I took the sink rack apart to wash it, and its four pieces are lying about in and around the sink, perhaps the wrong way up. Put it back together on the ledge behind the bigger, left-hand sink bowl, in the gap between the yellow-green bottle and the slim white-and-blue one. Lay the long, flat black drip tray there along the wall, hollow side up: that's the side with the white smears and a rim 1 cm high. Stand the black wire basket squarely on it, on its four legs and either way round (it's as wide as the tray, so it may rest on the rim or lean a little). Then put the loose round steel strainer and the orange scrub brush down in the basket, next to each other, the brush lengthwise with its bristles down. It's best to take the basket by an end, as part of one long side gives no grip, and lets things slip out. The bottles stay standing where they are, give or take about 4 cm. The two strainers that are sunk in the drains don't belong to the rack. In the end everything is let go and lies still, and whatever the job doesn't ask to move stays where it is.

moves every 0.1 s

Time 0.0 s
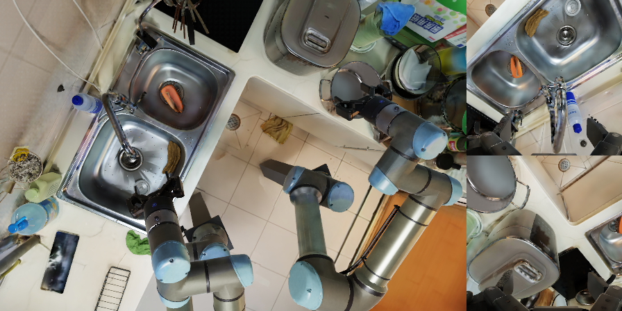C600 R627731283481587546410504457088 L483735219481588544408500460088

L495504494500497498500
L490509489500493496500
L481517478500487493500
L476522472500483491500
L468529462500477488500
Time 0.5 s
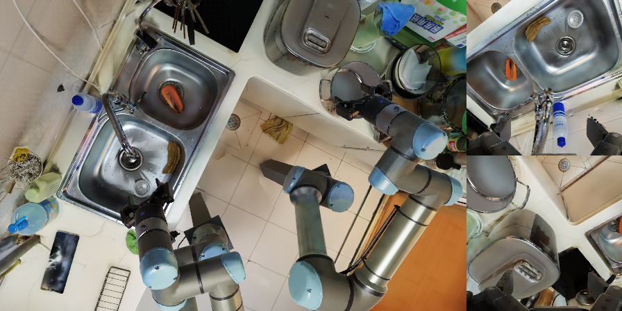C600 R627731283481587546410504457088 L476742210482590541417509445088

L463533457500473486500
L459537452500471485500
L458539451500470484500
L458539450500470484500
L458539450500470484500
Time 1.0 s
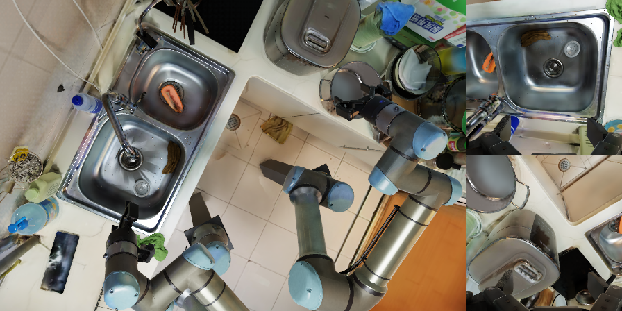C600 R627731283481587546410504457088 L458759188487593534455525414088

L459539450500470484490
L459540450500470484490
L459540450500470484481
L458540450501470485490
L458539450501470485481
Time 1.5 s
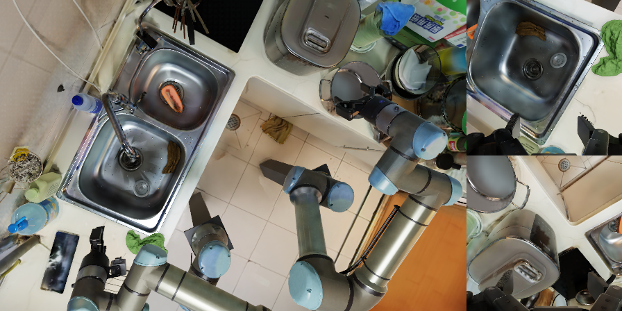C600 R627731283481587546410504457088 L439777165496595530507531405069

L458538450501470485489
L459538450501470484480
L459538450501470484489
L459539450501470485481
L459539450501471485489
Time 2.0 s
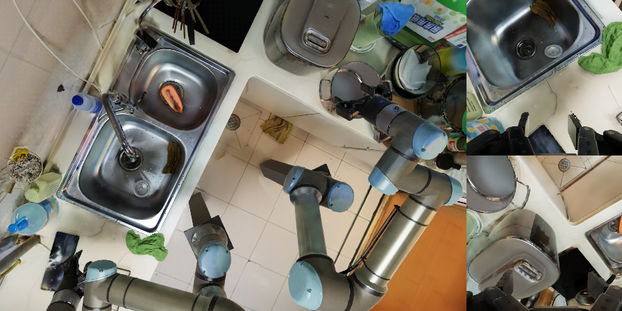C600 R627731283481587546410504457088 L420795141505595532557524421045

L459540450501471485480
L459540451501471485488
L461540453501471485487
L462539454501472486500
L468535461501477488500
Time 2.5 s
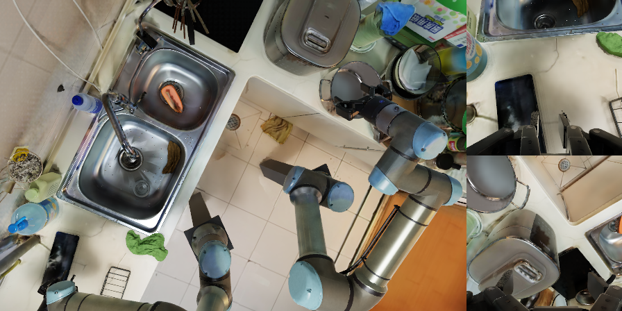C600 R627731283481587546410504457088 L403812119511592537589508455026

L473531468501480490500
L483525481501487493500
L489521488501490495500
L495512495500496498500
L497505497
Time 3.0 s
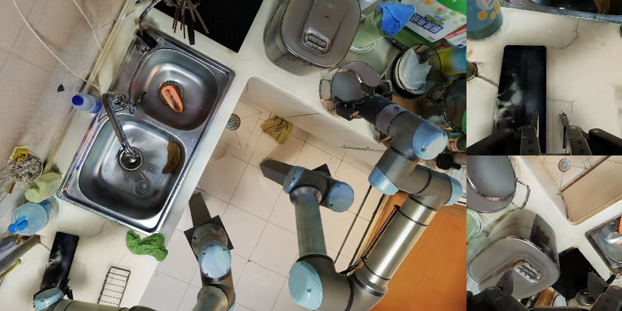C600 R627731283481587546410504457088 L396822112512591540596500471026

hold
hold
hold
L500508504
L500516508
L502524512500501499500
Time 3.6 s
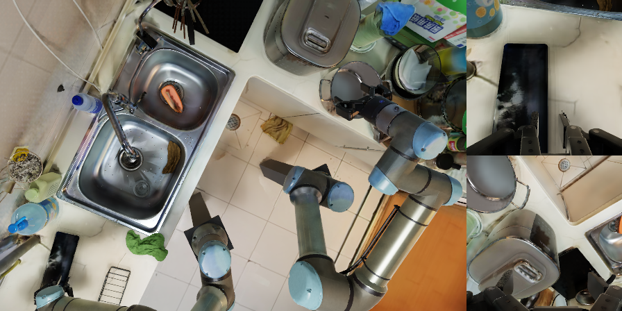C600 R627731283481587546410504457088 L396825113512591540596500471026

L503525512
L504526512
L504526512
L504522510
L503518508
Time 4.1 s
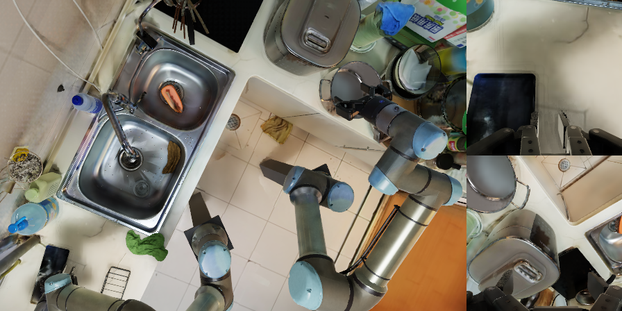C600 R627731283481587546410504457088 L397836118513591540596500471026

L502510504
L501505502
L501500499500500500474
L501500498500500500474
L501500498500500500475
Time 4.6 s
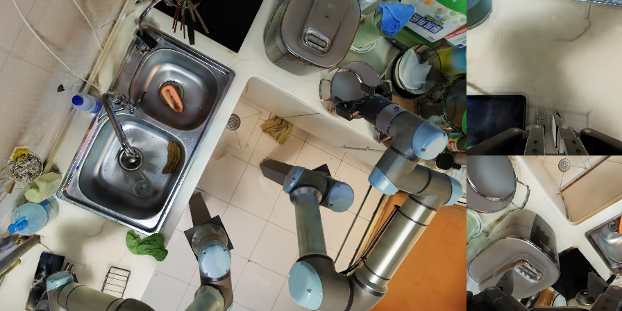C600 R627731283481587546410504457088 L397838119513591540596500471006

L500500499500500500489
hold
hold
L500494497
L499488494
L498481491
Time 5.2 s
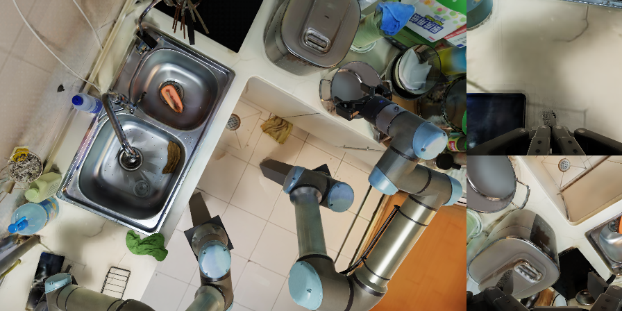C600 R627731283481587546410504457088 L397835118513591540596499470001

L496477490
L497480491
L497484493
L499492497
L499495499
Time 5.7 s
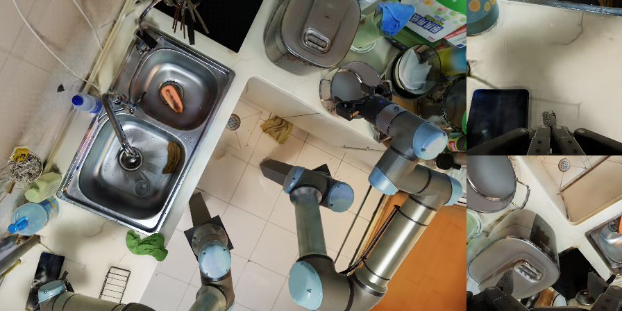C600 R627731283481587546410504457088 L396829115513591540596499470001

hold
hold
L494500492499500501514
L489502484497500501509
L481504472495500501526
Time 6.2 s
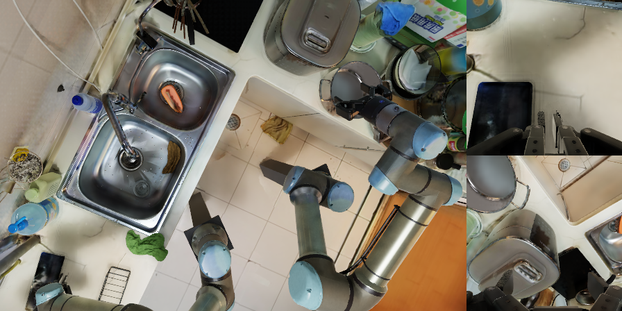C600 R627731283481587546410504457088 L393829111512592538596500470011

L478505467493500501514
L474504463493500502516
L475504463493500502505
L480507470495500502500
L485510478496499501500
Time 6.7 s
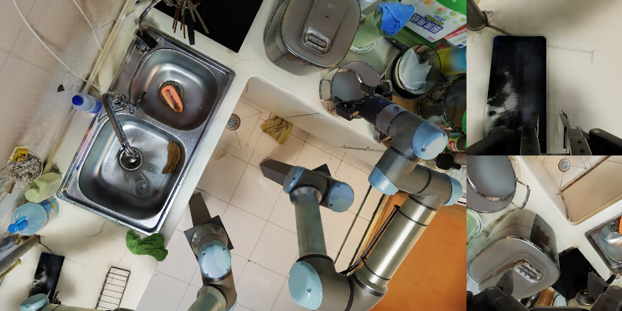C600 R627731283481587546410504457088 L383831096509595528596500471027

L493515491
L497517498
L502518504
L502517505
L502511503
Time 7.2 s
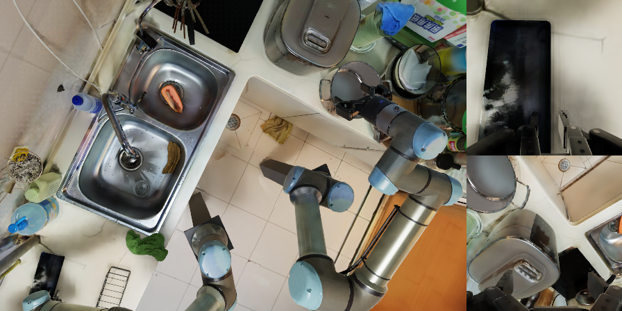C600 R627731283481587546410504457088 L382837095508596527596500471027

L501506502
L500502500500500500474
L500501499500500500474
L500501498500500500474
L500501499500500500488
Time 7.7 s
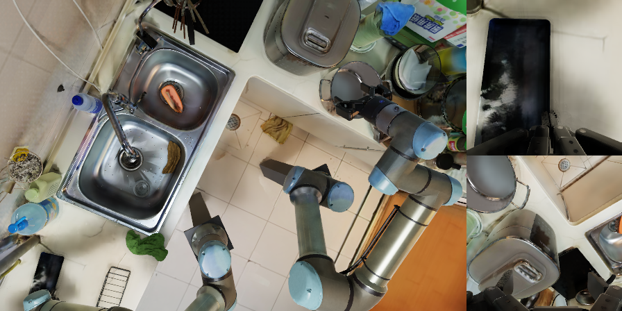C600 R627731283481587546410504457088 L382838095508596527596500471003

hold
hold
L502495501
L503489502
L504480504
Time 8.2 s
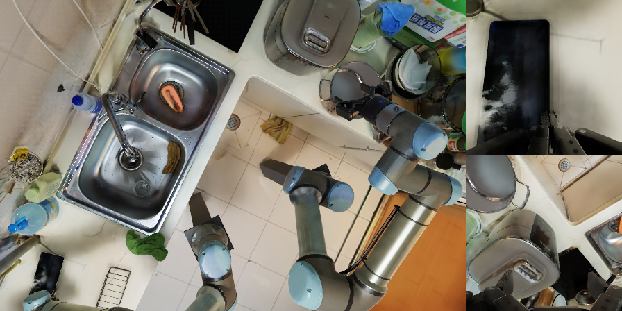C600 R627731283481587546410504457088 L383835095508596527596500471003

L504475505
L504478504
L503483503
L501492502
L500496502
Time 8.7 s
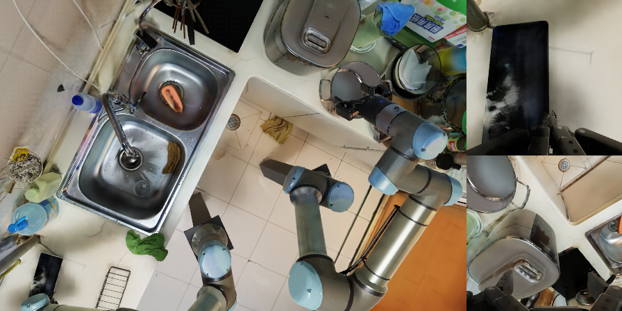C600 R627731283481587546410504457088 L384828097508596527596500471002

hold
hold
L508496505
L516493509500501500498
L532488515499503499498
L541485517497505499498
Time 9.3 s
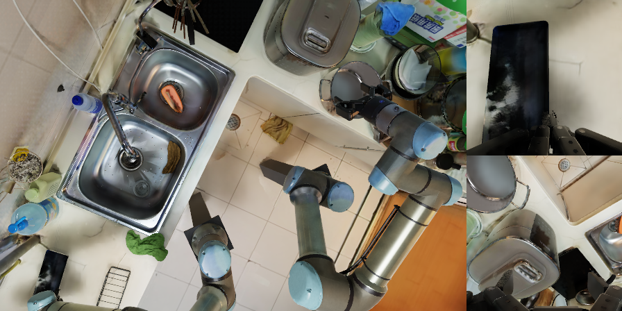C600 R627731283481587546410504457088 L391825101510596526595499469002

L545486524497506500498
L541489528498506500498
L533495543500504501498
L528498553500502502498
L523501565501501503498
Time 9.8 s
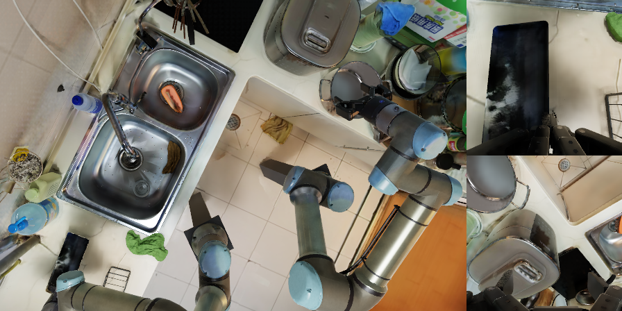C600 R627731283481587546410504457088 L408822119510597523593499463002

L521502568502501502498
L520503571503501502498
L522503571503501502498
L524502570502502503498
L524502569502502502498
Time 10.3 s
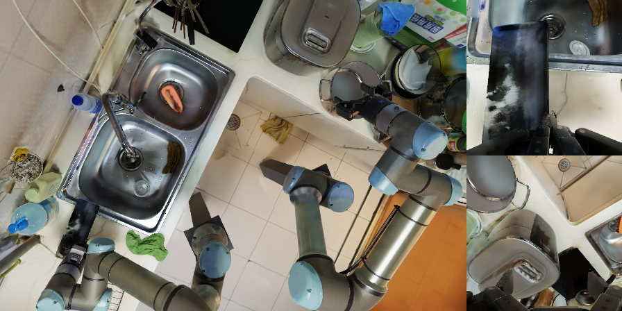C600 R627731283481587546410504457088 L417823152507596527592504461002

L524502569502503502498
L524502569502503502498
L524502570502503502498
L523503570502503502498
L523504570502504502498
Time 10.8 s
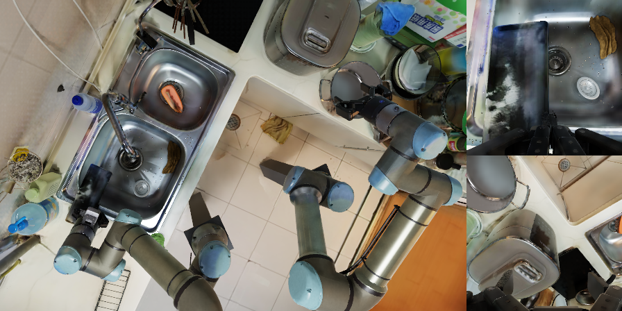C600 R627731283481587546410504457088 L428824184505595530590509457002

L523504569502504502498
L521506568501504501498
L518507566501504501498
L508507557501503502498
L499505548502502502498
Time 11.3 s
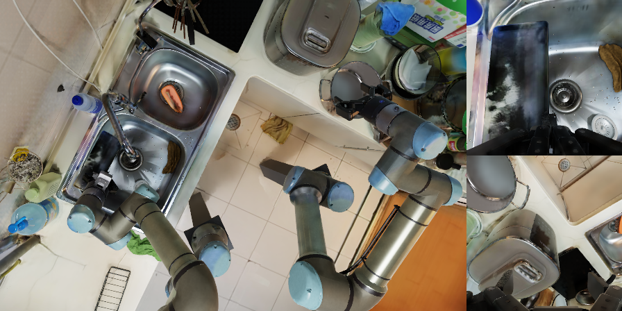C600 R627731283481587546410504457088 L435827213504595532587512452002

L481506536501499503498
L470507532501497503498
L462509525501496503498
L462509523501497502498
L470508517
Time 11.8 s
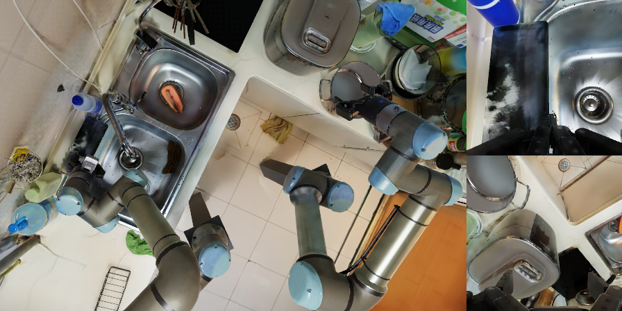C600 R627731283481587546410504457088 L421830227499594534588517456002

L478507514
L490505507
L495503502
hold
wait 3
L496506502
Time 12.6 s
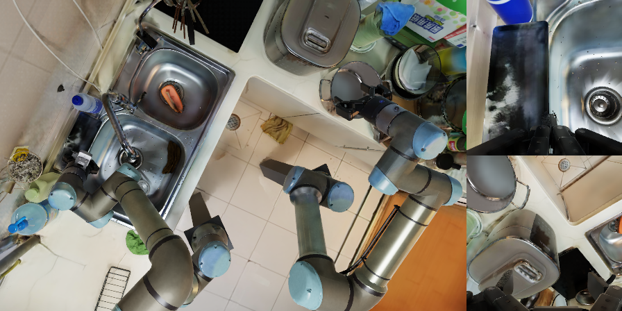C600 R627731283481587546410504457088 L417831229499594533588517456002

L492511504
L491516505
L494516503
L497511501
L499504501
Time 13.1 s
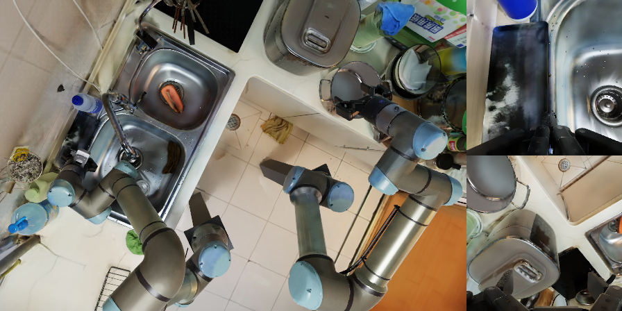C600 R627731283481587546410504457088 L414837231499594534588517456002

L500500499500499500520
L500498499500499500520
L500499499500500500520
L500498499500500500509
hold
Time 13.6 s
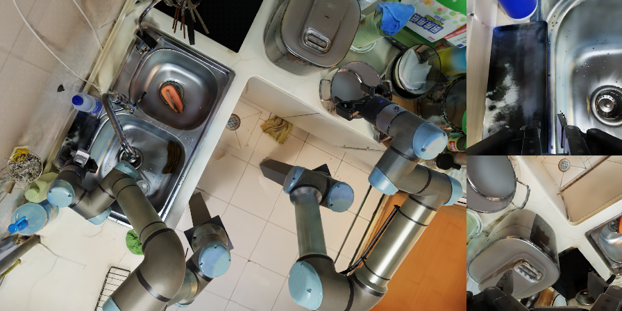C600 R627731283481587546410504457088 L414837230499594534588517456022

hold
hold
L500490497
L500482493
L503474486500502500500
L505474480500504499500
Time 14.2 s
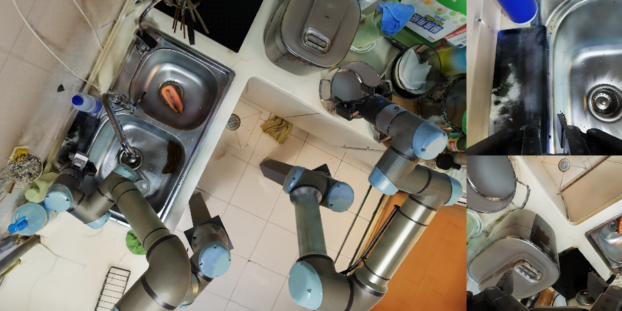C600 R627731283481587546410504457088 L414830227499594533588516455022

L512480468501510498500
L516488459501515498500
L523496446499525495500
L525499440497530493500
L524498439493534490500
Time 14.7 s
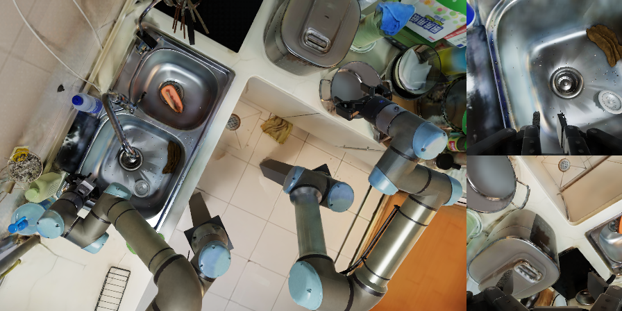C600 R627731283481587546410504457088 L424826205518594529569509428022

L521496444490535490500
L517494448488535489506
L516494449488535488506
L515495450488534488515
L515497451487535488510
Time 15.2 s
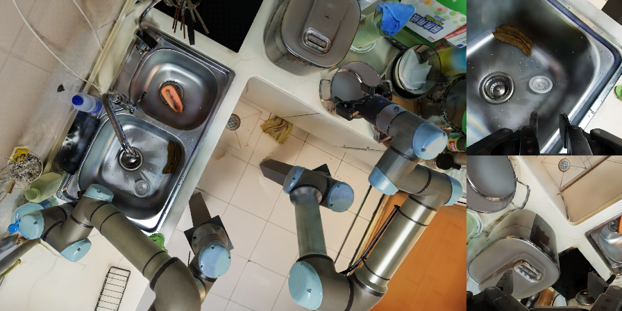C600 R627731283481587546410504457088 L432824181542590494520484403032

L515498451488535488518
L514498452488535487510
L514499452488535486517
L513499453487535486509
L513498453488534486517
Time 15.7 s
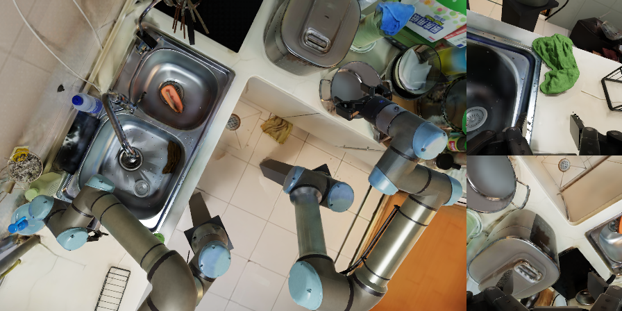C600 R627731283481587546410504457088 L439822158545575452461468414054

L513498454488534486510
L511498456487534486517
L510497458487534486509
L509498460486533485517
L509499462486533485509
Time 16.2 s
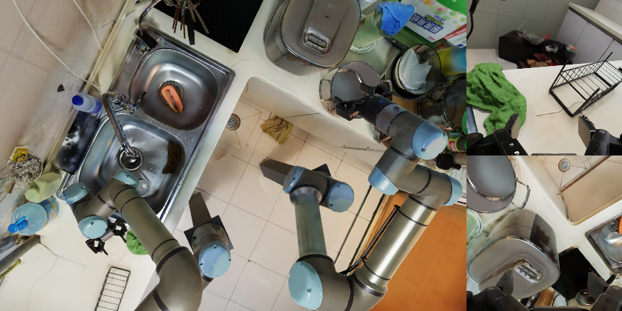C600 R627731283481587546410504457088 L444822138524553419417469454075

L507500465485533485517
L506500466485533485509
L504502470485532485508
L504503471484532485500
L502504473485530486500
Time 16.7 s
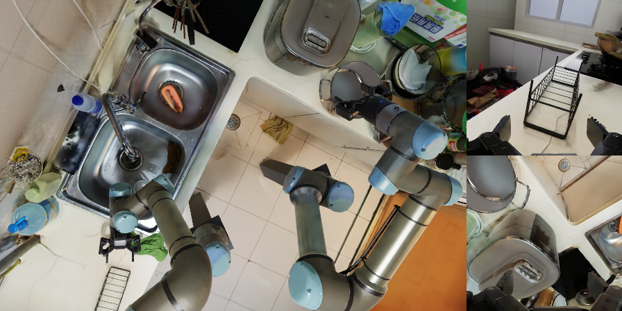C600 R627731283481587546410504457088 L447822123488529405401487509088

L500505472486528487500
L497505476491519491500
L495505479494511495500
L496503488498504498500
L499502494
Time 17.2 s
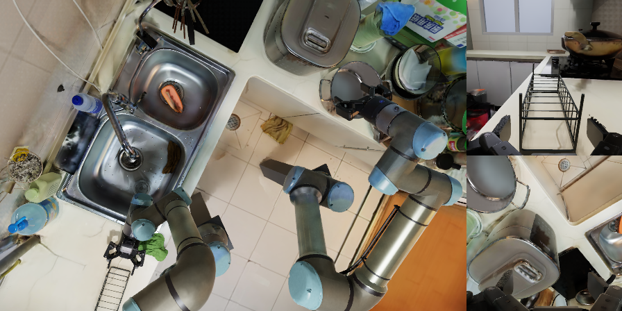C600 R627731283481587546410504457088 L446824114468521407405500532088

hold
hold
hold
L498501499499500501500
L496502497497500501500
L494503492
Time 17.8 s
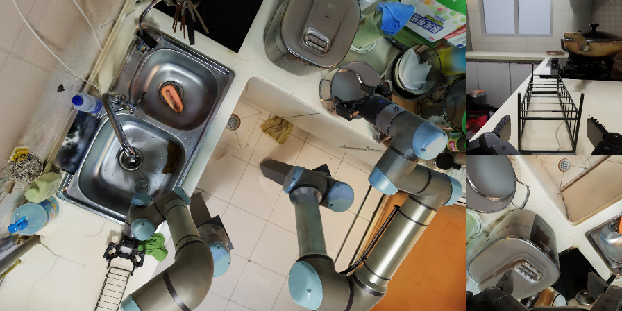C600 R627731283481587546410504457088 L445825113468519407405500533088

L494503488
L494503485
L494503484
L494504483
L494504483
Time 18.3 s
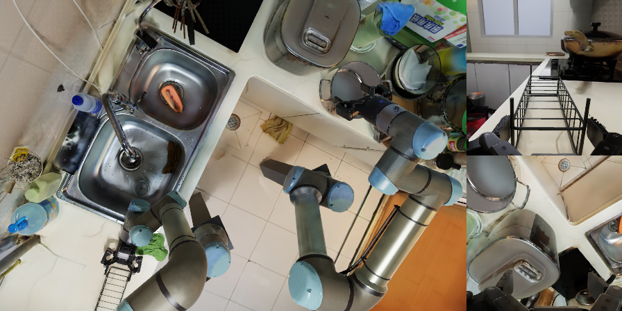C600 R627731283481587546410504457088 L442826107468518407405500533088

L495503485
L496502486
L498502492
L499501496
L500500498500500500467
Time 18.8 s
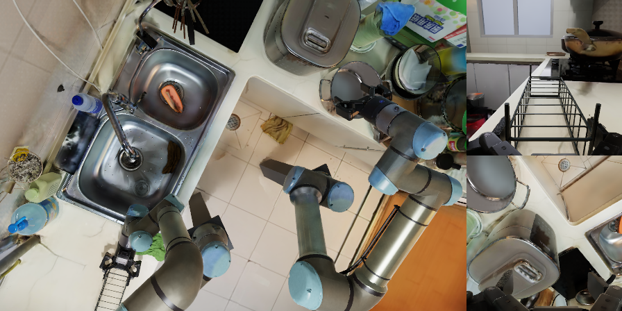C600 R627731283481587546410504457088 L441827102468518407405500532088

L499500497500500500467
L499500498500500500468
L499500499500500500471
L501493503500500500471
L502485507500500500471
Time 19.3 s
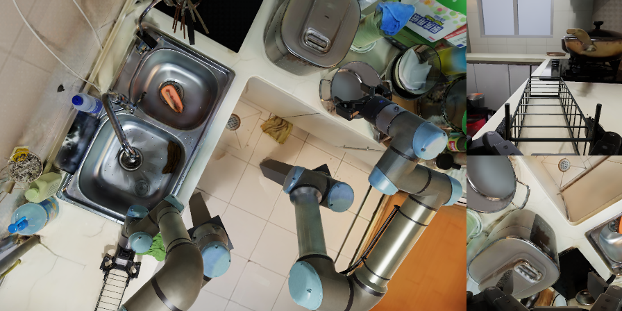C600 R627731283481587546410504457088 L441826102468518407405500532084

L503481509
L502483508
L501491504
L500496502
hold
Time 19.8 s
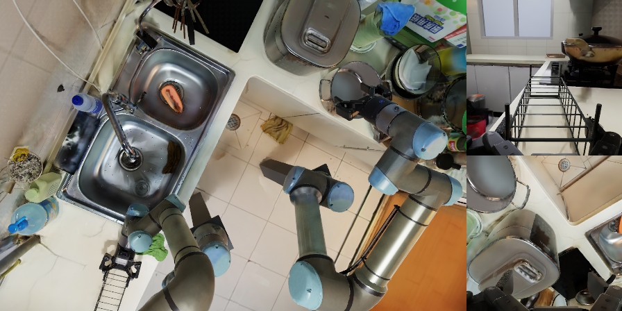C600 R627731283481587546410504457088 L442820104468518407405500532084

hold
L503494508501500503490
L506488515502500505490
L505482523507500516490
L503481525511500525490
L500483525515500533490
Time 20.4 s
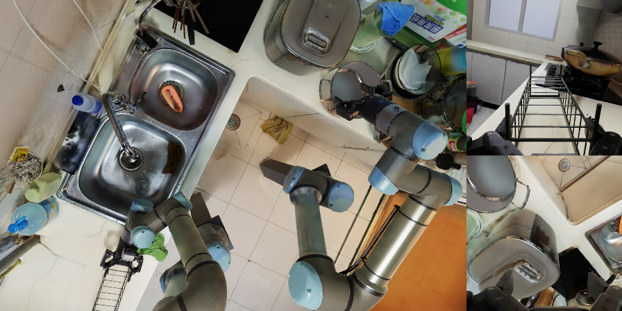C600 R627731283481587546410504457088 L443814112464519409408476531084

L499486523515500534490
L498489522516500535490
L498490522516500536490
L499492523517500536490
L499494523517500535490
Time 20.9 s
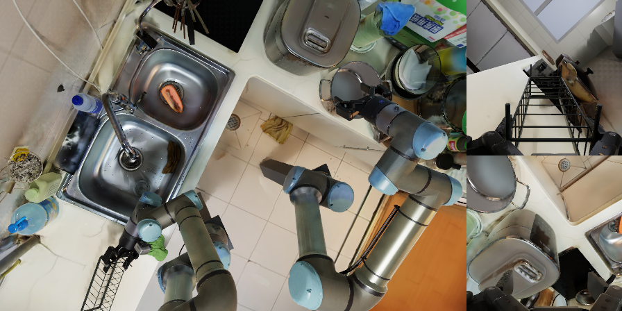C600 R627731283481587546410504457088 L443809123453518414438424518084

L500497524517501535490
L500498524517501535490
L500499525517502535490
L500499525517502535490
L501500526517502534490
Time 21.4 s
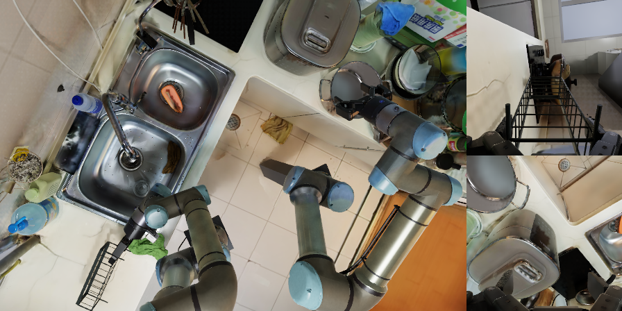C600 R627731283481587546410504457088 L442808134442511419490401494084

L501500527518501534490
L501501526518502534490
L501501526518502535490
L499504523516503535490
L498506522515502534490
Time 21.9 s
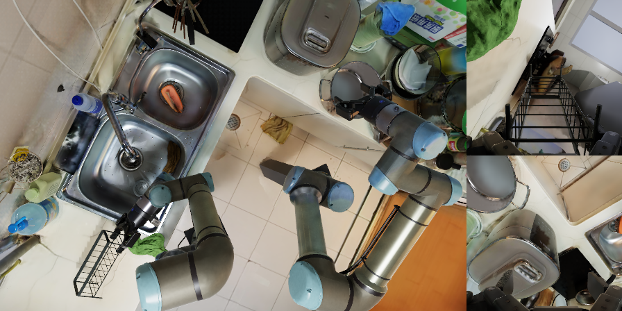C600 R627731283481587546410504457088 L443809146437499422542416467084

L495511518511502534490
L493513516509502533490
L490516512508501533490
L488517510509501533490
L485517507512498534490
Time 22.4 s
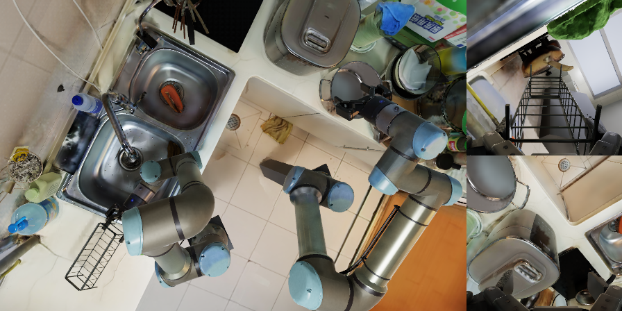C600 R627731283481587546410504457088 L438815152442477422577455456084

L482516504515497534490
L480512500519495527490
L480508497522495521490
L486510496517496511490
L491514497512497507490
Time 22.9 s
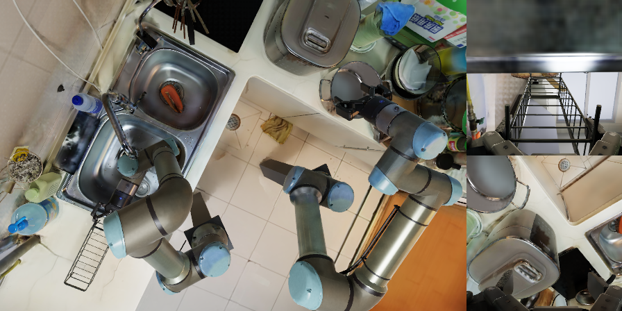C600 R627731283481587546410504457088 L431821152456482412590498455084

L497511499504499502490
L498505499
hold
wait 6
L500502500
L500505500
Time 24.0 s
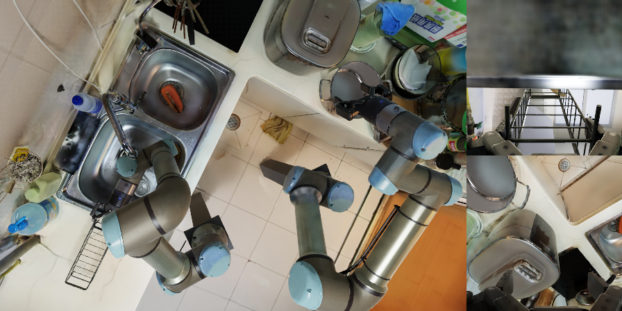C600 R627731283481587546410504457088 L430823152457484411590500456084

L500508500
L500508500
L501508500
L501508499
L501505500
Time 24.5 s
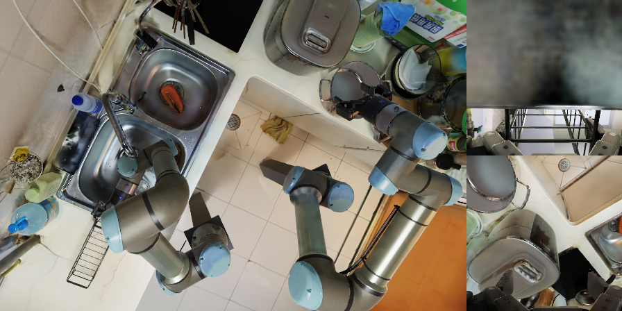C600 R627731283481587546410504457088 L430827151457484411590500456084

L500502500
L500500502500500499514
L501500503
L501500502
hold
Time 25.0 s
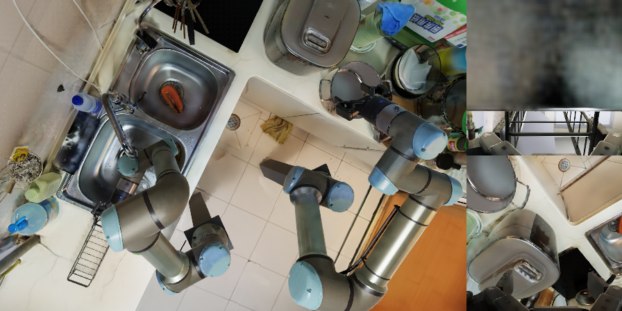C600 R627731283481587546410504457088 L430827152457484411590500456088

hold
hold
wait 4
L504500508
L508500515
L511499523
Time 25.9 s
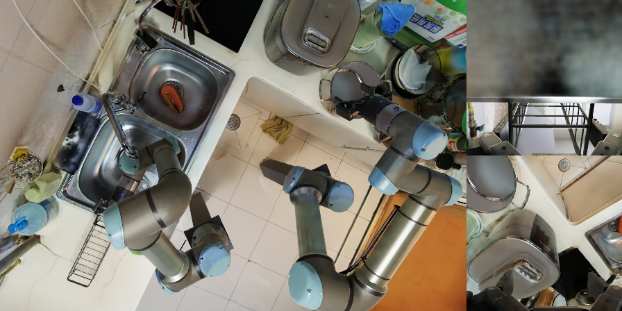C600 R627731283481587546410504457088 L432827155457484411590500456088

L512499524
L514497523497502498500
L515495520495503496500
L516496513491509489500
L516499508489514484500
